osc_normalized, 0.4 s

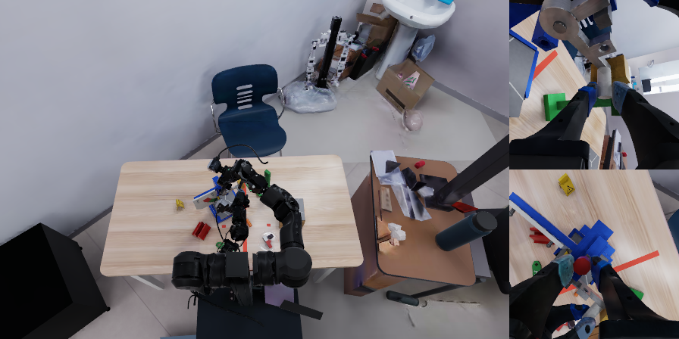R 397 94 277, 20 49 -85, 92 -39 0, 16. L 369 15 233, 97 -2 -23, 20 -40 90, 15. Camera -178 -35 1368, 50 -1 -87, -3 -100 0

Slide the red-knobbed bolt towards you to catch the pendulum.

[-0.007, 0.009, 0.003, -0.003, -0.005, -0.002, 0.37, 0.003, -0.003, -0.032, 0.000, -0.015, -0.004, 0.80]
